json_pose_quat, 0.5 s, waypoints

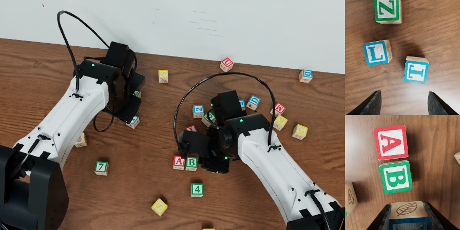R 389 -63 63, 7 30 -95, 100 -7 5, 29. L 489 163 87, 23 -3 -97, -35 -94 -6, 46. Camera 134 9 777, 46 3 -89, 11 -99 3
{"right": {"position": [0.389, -0.063, 0.063], "rotation": [0.087, -0.719, -0.677, -0.128], "gripper": 0.029}, "left": {"position": [0.489, 0.163, 0.087], "rotation": [0.007, -0.977, 0.179, -0.118], "gripper": 0.046}}

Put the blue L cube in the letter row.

{"right": {"position": [0.386, -0.065, 0.072], "rotation": [0.105, -0.680, -0.708, -0.155], "gripper": 0.018}, "left": {"position": [0.496, 0.147, 0.074], "rotation": [-0.010, -0.970, 0.219, -0.101], "gripper": 0.047}}
